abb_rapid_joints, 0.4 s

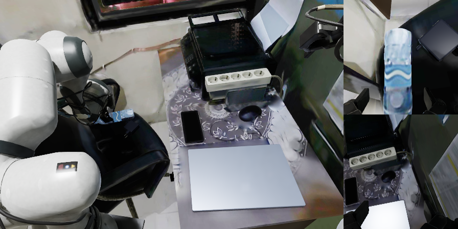R joints 8 -64 5 -162 -1 127 13, 351 -236 407, 50 1 -87, -1 -100 -2, 89. L joints 20 68 0 -89 -57 166 145, 632 550 -177, 32 -11 -94, -90 -35 -27, 89. Camera -101 -4 712, 64 18 -75, 17 -98 -9
T_ROB_R: MoveAbsJ [8.3,-63.5,5.0,-161.5,-0.8,127.4,12.6], vmax, fine, tool0;
T_ROB_R: g_MoveTo 89.2;
T_ROB_L: MoveAbsJ [20.1,67.8,-0.3,-88.5,-57.4,166.1,144.9], vmax, fine, tool0;
T_ROB_L: g_MoveTo 89.2;

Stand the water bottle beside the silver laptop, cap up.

T_ROB_L: MoveAbsJ [19.3,71.1,-0.1,-85.0,-56.5,166.4,143.3], vmax, fine, tool0;
T_ROB_L: g_MoveTo 80.8;
